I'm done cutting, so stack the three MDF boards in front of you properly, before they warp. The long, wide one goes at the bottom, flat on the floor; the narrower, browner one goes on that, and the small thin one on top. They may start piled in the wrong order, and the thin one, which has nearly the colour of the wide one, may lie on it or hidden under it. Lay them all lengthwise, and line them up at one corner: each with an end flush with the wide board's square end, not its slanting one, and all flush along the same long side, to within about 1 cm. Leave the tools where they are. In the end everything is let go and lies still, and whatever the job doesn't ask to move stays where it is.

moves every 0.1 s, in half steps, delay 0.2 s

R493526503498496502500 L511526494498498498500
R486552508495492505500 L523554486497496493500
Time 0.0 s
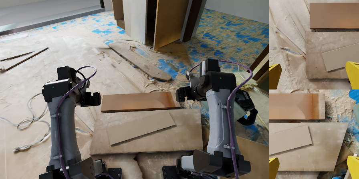C548 R564627350498589546600499506093 L437626345497588548600500506093

R484566509495490507500 L530564481497494493500
R477560512500486508500 L534556484503494493500
R470552517506482509500 L532550490507492493500
R468546516508480510500 L530550493507490493500
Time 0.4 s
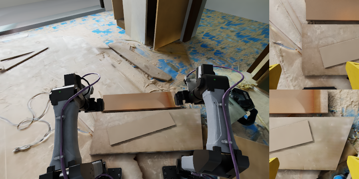C548 R564638350496592538600502506093 L440637341501591541600496507093

R468548518508480510500 L532554494507490493500
R468552520506480509500 L531556496507488493500
R468550518506480509500 L527554495507488493500
R468552520506480511500 L527554495507488493500
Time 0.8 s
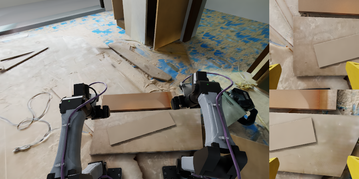C548 R561649351490593534599506512093 L446649337504592539599492509093

R468556520506480511500 L527556497507488493500
R468558520504480513500 L527554495505488493500
R468562520502478513500 L529556497505488493500
R467564522502480513500 L529554497505488493500
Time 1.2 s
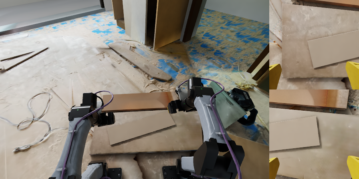C548 R558660352485593532598509518093 L451661334507593536599488512093

R468564520500480512500 L527552497507488493500
R472542517502484511500 L516530503509488496500
R475532516502484511500 L513522507509490496500
R475528514502486511500 L513518509509490498500
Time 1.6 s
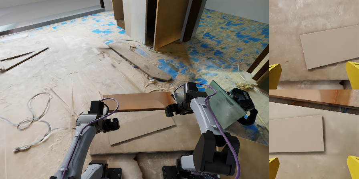C548 R555670354480594528596514524093 L456672331510594533598484516093

R476534508500486510500 L514522503507492497500
R477534506498488510500 L512520502506494499500
R479526504500488508500 L507512503506494499500
R479520504500490508500 L507508505506494499500
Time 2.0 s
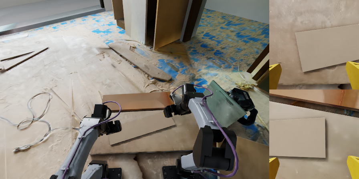C548 R554675356477593528595515528093 L458677330511594534597482518093

R479518502500490508500 L505508505506494499500
R479520502499490508500 L506510503506496499500
R480522500499490508500 L506510501506496499500
R480520498497490507500 L506506503506496499500
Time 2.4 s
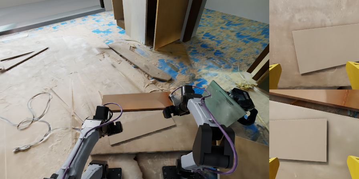C548 R553678357476593527594516529093 L460680330511593534596481520093

R482514497499492508500 L503500505506496501500
R482508499499492508500 L501496506506498501500
R484506497499492508500 L501494504506498501500
R484504497499492508500 L499496504
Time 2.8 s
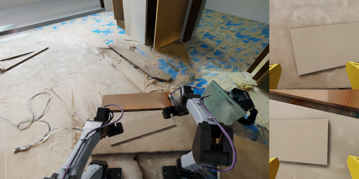C548 R553680357475593526594517530093 L460682329512593534596480521093

R485504495499492508500 L499496504
R487504495499494506500 L500496502
R491502496 L500496502
R494502497
